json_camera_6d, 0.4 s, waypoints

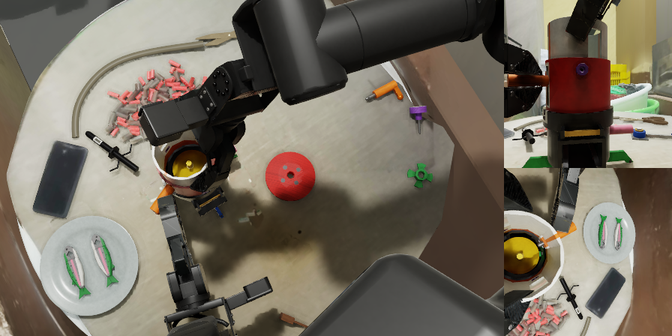R -114 -17 839, -45 41 79, -46 -87 19, 92. L -139 60 871, -29 -93 22, -1 24 97, 16. Camera 1005, 0 -22 -98
{"right": {"position": [-0.114, -0.017, 0.839], "rotation": [-0.767, 0.278, -0.578, -0.460, -0.867, 0.194], "gripper": 0.092}, "left": {"position": [-0.139, 0.060, 0.871], "rotation": [0.957, -0.280, 0.079, -0.011, 0.235, 0.972], "gripper": 0.016}}

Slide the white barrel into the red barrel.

{"right": {"position": [-0.114, -0.016, 0.839], "rotation": [-0.767, 0.277, -0.578, -0.458, -0.868, 0.191], "gripper": 0.107}, "left": {"position": [-0.139, 0.060, 0.872], "rotation": [0.957, -0.280, 0.078, -0.009, 0.240, 0.971], "gripper": 0.000}}
